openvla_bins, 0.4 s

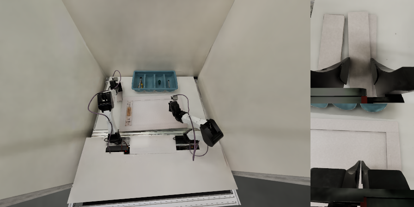R 156 22 1000, -8 -50 86, 100 -7 5, 3. L -435 -171 1196, -16 -38 91, 98 -15 10, 53. Camera 968, 1 -51 -86

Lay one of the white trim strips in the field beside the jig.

128 128 128 128 128 128 9 128 112 106 141 127 129 36
